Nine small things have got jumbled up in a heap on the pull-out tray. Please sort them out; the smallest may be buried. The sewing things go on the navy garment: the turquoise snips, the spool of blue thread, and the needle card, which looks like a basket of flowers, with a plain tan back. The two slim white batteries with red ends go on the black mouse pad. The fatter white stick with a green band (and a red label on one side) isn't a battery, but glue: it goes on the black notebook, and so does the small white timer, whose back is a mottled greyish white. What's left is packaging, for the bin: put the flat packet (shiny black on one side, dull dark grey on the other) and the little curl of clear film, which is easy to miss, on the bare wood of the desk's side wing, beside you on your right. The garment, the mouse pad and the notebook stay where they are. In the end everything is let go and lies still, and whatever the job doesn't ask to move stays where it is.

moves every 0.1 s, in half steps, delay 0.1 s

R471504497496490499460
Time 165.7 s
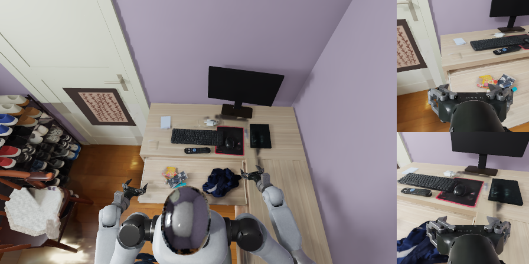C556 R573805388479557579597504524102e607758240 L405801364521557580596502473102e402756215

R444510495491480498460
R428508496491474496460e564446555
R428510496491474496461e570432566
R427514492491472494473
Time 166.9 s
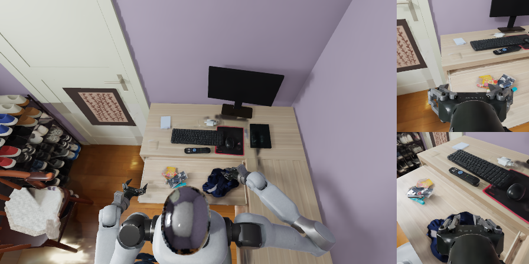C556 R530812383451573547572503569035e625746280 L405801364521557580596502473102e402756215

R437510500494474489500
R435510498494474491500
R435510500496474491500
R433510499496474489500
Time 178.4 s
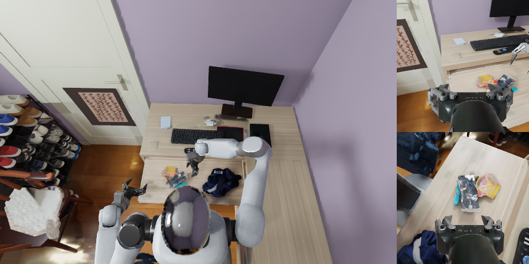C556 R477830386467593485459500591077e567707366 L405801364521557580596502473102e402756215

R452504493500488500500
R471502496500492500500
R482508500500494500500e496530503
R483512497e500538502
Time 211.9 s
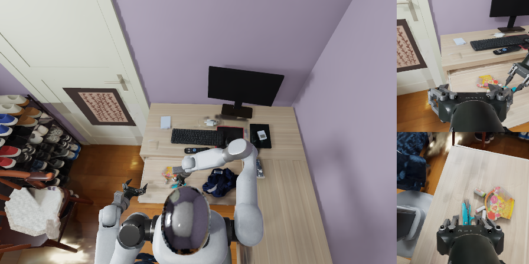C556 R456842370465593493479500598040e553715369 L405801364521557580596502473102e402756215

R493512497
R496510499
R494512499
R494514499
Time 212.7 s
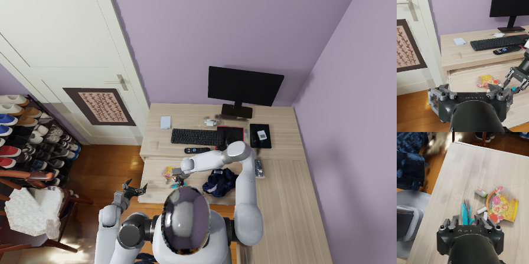C556 R454847370465593493479500598040e552722369 L405801364521557580596502473102e402756215

R496512499
R493512497
R495512497
R496512499
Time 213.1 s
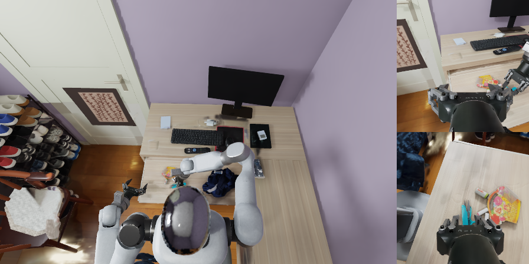C556 R454849370465593493479500598040e551724368 L405801364521557580596502473102e402756215

R494514499
R493512497e502522498
R497516494e504524497
R500500500
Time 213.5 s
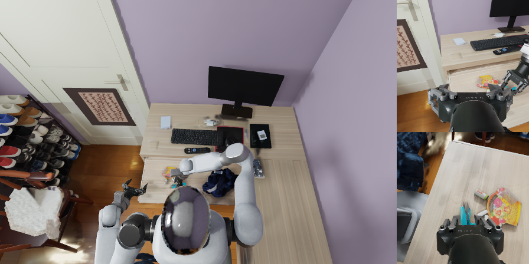C556 R452850370464593493479499598040e551726368 L405801364521557580596502473102e402756215

R500500500
hold
hold
R500498498
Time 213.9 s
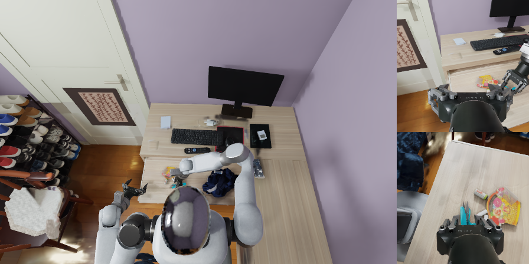C556 R452850370465593493479500598040e551726368 L405801364521557580596502473102e402756215

R500496498
R498496498500500502460
R498498498500500502460
R500500500500500500472
R500500500500500500478
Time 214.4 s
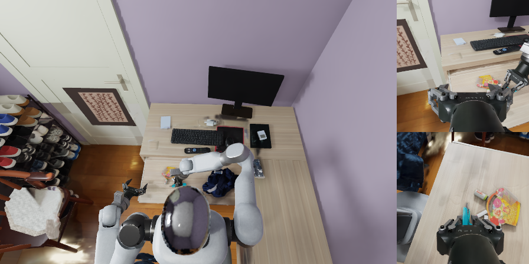C556 R452849370464593493479500598022e551726368 L405801364521557580596502473102e402756215

R500500500500500500478
R500500500500500500478
R500482500
R500464500
R500438502
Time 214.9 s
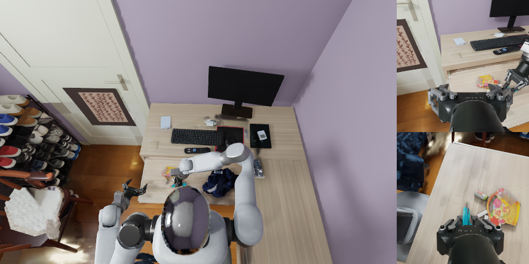C556 R452846370464593493479500598022e552724368 L405801364521557580596502473102e402756215

R500424500
R498450500
R498484500
R504500497
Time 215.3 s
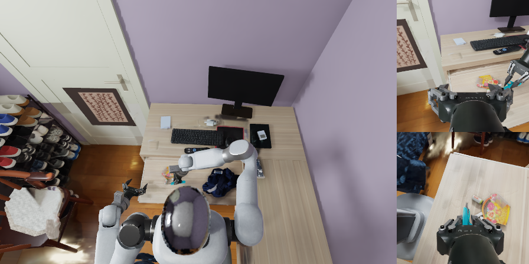C556 R452837371464593493479499598022e555718368 L405801364521557580596502473102e402756215

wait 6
R519490502500510500490
R538480505500522500490
R548480507500532502490
R547484503500534502490e557486487
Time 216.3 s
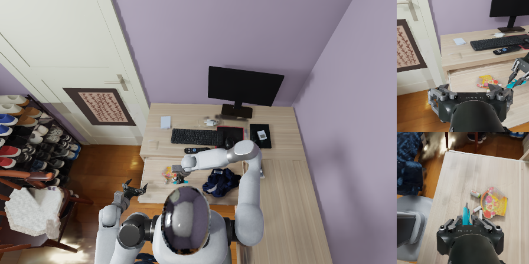C556 R459834372464593499494499600022e562718367 L405801364521557580596502473102e402756215

R548492497498534500490e547482489
R551494502502532500490
R553498502500534500490
R550498496498534500490e546494483
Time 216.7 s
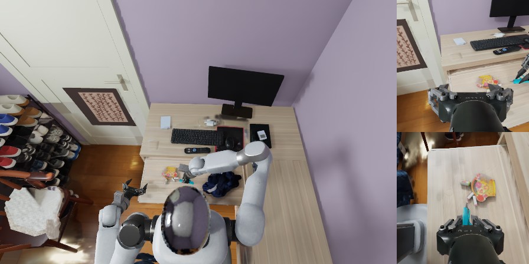C556 R469833373465593508520499598022e573717364 L405801364521557580596502473102e402756215

R549496501498534500490e536482487
R554496506502534500490
R554500506502534500490
R551500498498534502490e530484486
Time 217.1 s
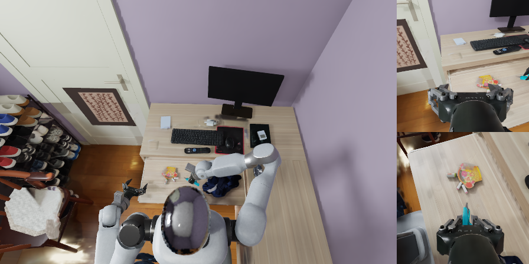C556 R481833375468593517545499589022e582716360 L405801364521557580596502473102e402756215

R547498501498536502490e522474490
R554498508502534498490
R552500504500534500490
R551500502500534502490
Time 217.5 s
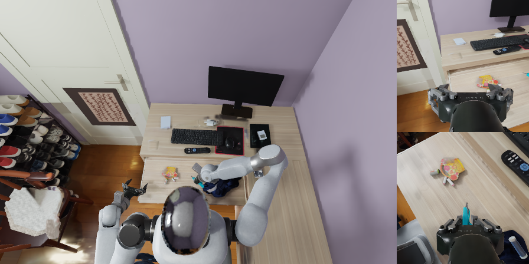C556 R490832376473593524564499577022e587714357 L405801364521557580596502473102e402756215

R551500502500536500490e533504479
R551500500498536500490e529506480
R551502502500534500490
R552504504500536500490
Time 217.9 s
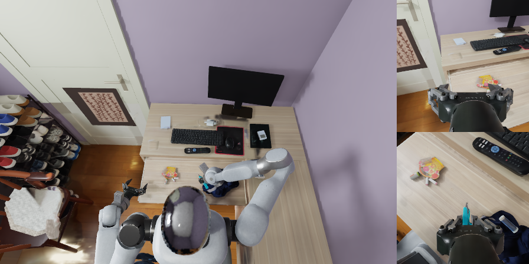C556 R501832377480593530582499557022e594715353 L405801364521557580596502473102e402756215

R549508503500534500490
R550510505500534502490
R545518501498534502490e526534475
R537522501498530500490e519538480
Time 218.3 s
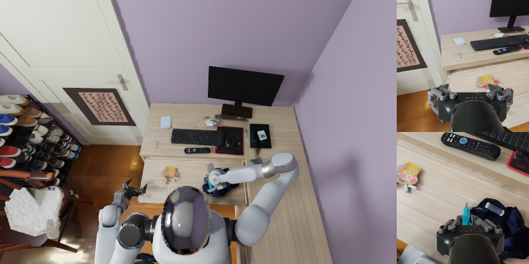C556 R513834378489593535595500532022e600719348 L405801364521557580596502473102e402756215

R522520500500522500490
R513520504500512500490
R506522501
R507522503
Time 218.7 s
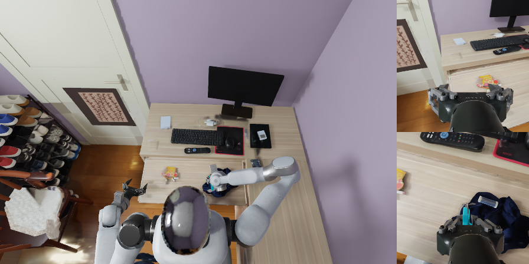C556 R516838378492593535598500522022e602724346 L405801364521557580596502473102e402756215

R504520501
R502516502
R502516502
R502516502502502500490
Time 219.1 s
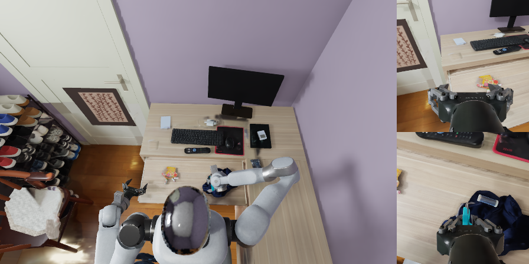C556 R517841378492593535598500522022e602725346 L405801364521557580596502473102e402756215

R502514502
R500508500500500500518
R500504502500500500518
R500502502500500500515
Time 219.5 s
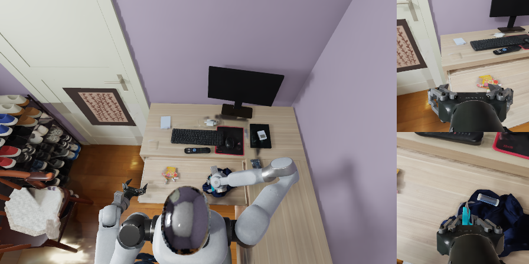C556 R517843378492593536598500521035e601726346 L405801364521557580596502473102e402756215

R500502502500500500505
hold
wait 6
R496470499
R490442500
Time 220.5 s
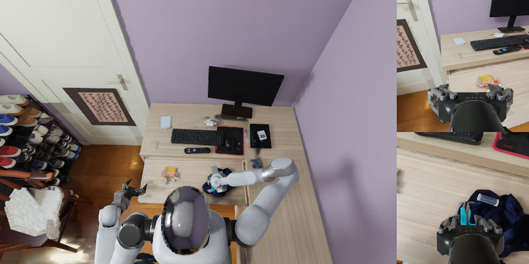C556 R517843378492593535598500521039e601726347 L405801364521557580596502473102e402756215

R466438503502492500480
R449450500502486500480
R432468495500482502486e472506522
R428480498500480502500e466516525
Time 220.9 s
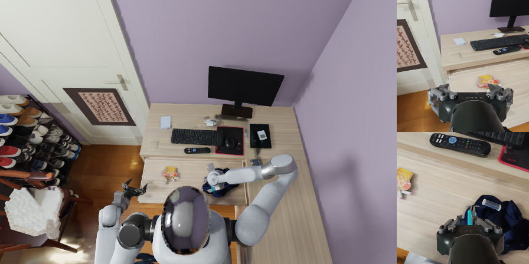C556 R510833378491593535596499528022e599722349 L405801364521557580596502473102e402756215

R426494494500482500500
R426498498500482500500
R426502496500480500500
R428502498500482500500e452526526
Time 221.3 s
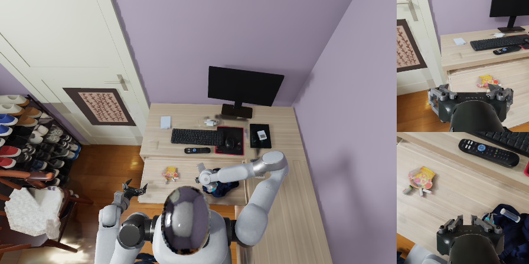C556 R493831377485593533591500542020e588726356 L405801364521557580596502473102e402756215

R426502496500482500500e451530522
R426504496500482500500
R426502498500482500500
R426502498500482500500
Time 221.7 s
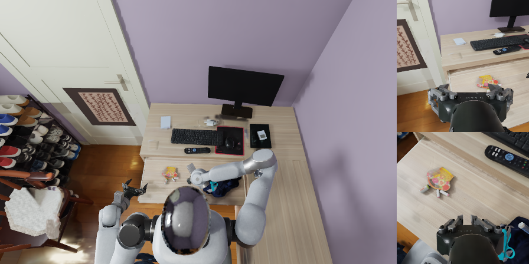C556 R480832376481593531585499553020e579729360 L405801364521557580596502473102e402756215

R426504498500482500500e448524516
R428504498500482500500e449528512
R457502498500492502500
R464504501500492502500
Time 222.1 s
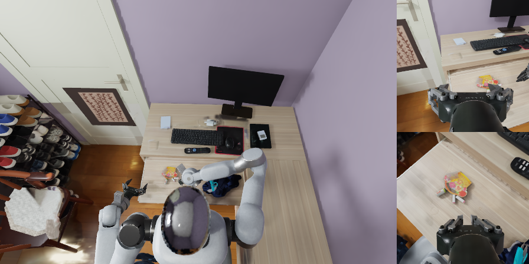C556 R466832375478593528578499563020e569733363 L405801364521557580596502473102e402756215

R459508500500490500500
R457506500500490500500
R474504501500494500500
R482508503500496500500
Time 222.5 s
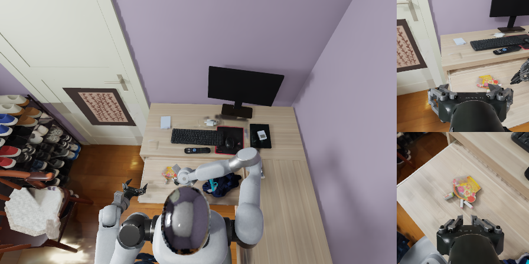C556 R458834375475593527573500568020e563734365 L405801364521557580596502473102e402756215

R484514501
R486516501
R488512500500498500500
R488510502
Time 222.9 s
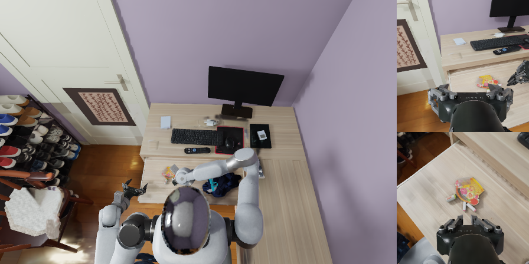C556 R455836376474593526572500570020e560736365 L405801364521557580596502473102e402756215

R490510502500498498500
R490512500
R490510500500498500500
R496506499
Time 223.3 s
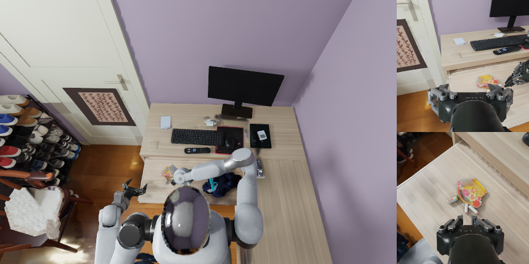C556 R453838376474593526571500571020e557736365 L405801364521557580596502473102e402756215

hold
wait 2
R500506500
R498512502500502500500
R498512502
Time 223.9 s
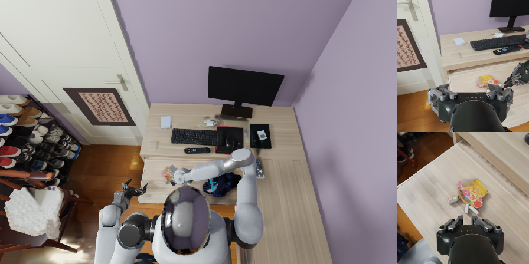C556 R453839376475593526571500570020e557737365 L405801364521557580596502473102e402756215

R497512505500504500500
R497512505
R498510502500504500500
R499512504
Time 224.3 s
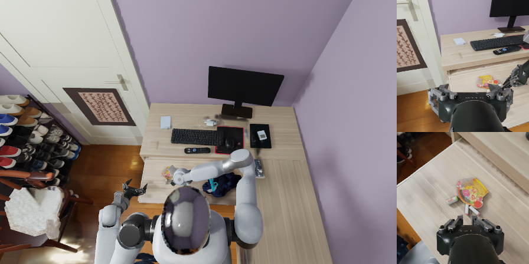C556 R452841377475593527572500569020e556739365 L405801364521557580596502473102e402756215

R497514505500504500500
R497512505
R496510503
R497512505e499520494
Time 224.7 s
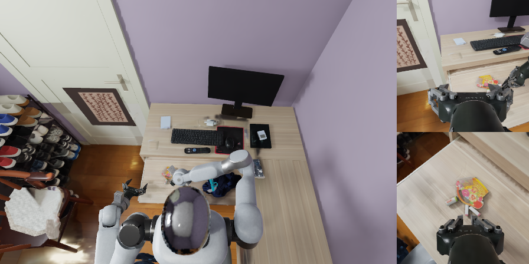C556 R452843377476593527574500568020e555741364 L405801364521557580596502473102e402756215

R496510503e501520494
R498512502
R499512506
R499510504
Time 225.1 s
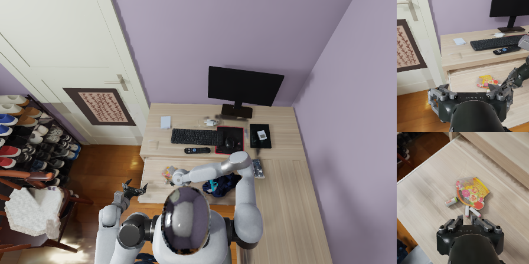C556 R451845378475593527574500568020e554743364 L405801364521557580596502473102e402756215

R498510502
R497514505
R498512502
R498512502
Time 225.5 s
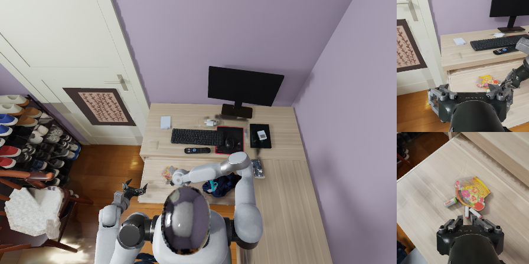C556 R451848379475593527574500568020e554744363 L405801364521557580596502473102e402756215

R496512503
R496512503
R497510505e497516494
R497512505e499518494
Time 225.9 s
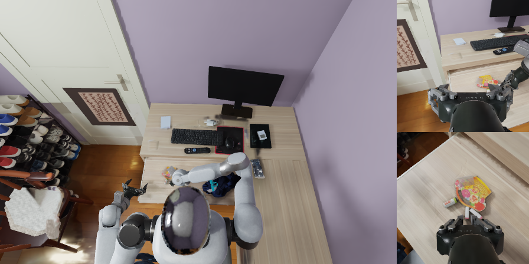C556 R450850379476593527573500568020e553745363 L405801364521557580596502473102e402756215

R498512502
R500500500
R500500500
hold
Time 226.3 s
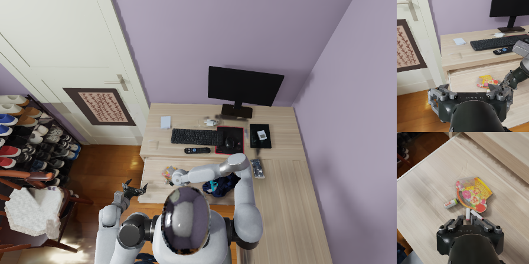C556 R449850380475593527574500568019e552747363 L405801364521557580596502473102e402756215

hold
hold
R500496500
R500496500500500502480
R500498500500498502480
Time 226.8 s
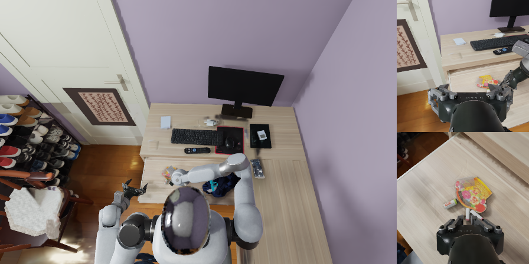C556 R449850379475593527574500568015e552747363 L405801364521557580596502473102e402756215

R500500502502500500489
R502500502502500500490
R498500498500500500490
hold
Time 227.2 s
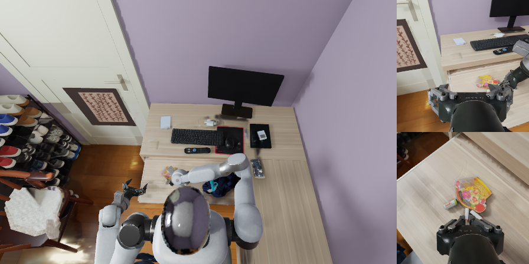C556 R449850379475593527574500568010e553746363 L405801364521557580596502473102e402756215

R500482500
R500464500
R498438502
R498424502
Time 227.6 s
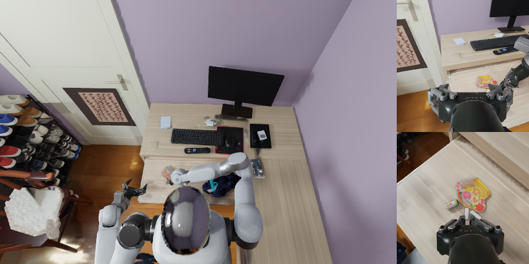C556 R449845379476593527574499568010e553745363 L405801364521557580596502473102e402756215

R496448503
R496482501
hold
hold
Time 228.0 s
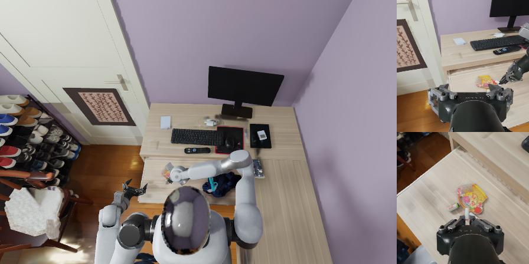C556 R449837380475593528574499568010e555740365 L405801364521557580596502473102e402756215

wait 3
R520482510500504500490
R539464521500508500490
R550448535500510502490
R554444534500512502490
R554450536502512500490
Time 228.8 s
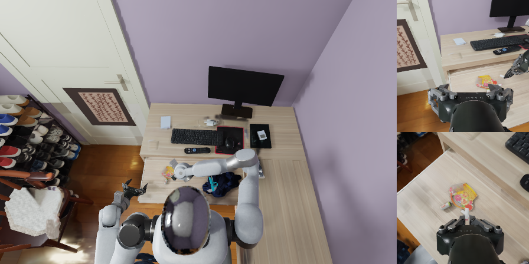C556 R457831383477593528577500563010e562736364 L405801364521557580596502473102e402756215

R549456533502510502490e540452498
R551464533500510502490e542452496
R556468538502512500490
R556474536502512500490
